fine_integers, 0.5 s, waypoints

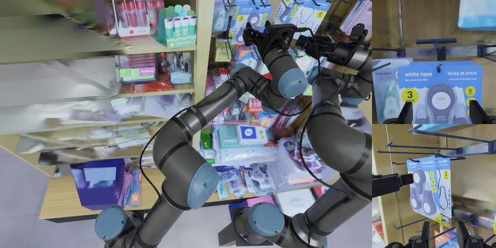R 569 -447 1143, 57 82 0, 82 -57 -6, 35. L 591 -269 1198, 99 12 4, 12 -99 -1, 69. Camera -120 8 1615, 55 -1 -83, -2 -100 -1
56919,-44668,114291,-16515,-7949,-16006,3462,59088,-26862,119776,-21049,-1150,-21997,6898

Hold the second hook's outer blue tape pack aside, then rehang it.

56929,-44681,114284,-16516,-7953,-16004,3440,62904,-26667,119935,-21044,-1263,-21789,2306
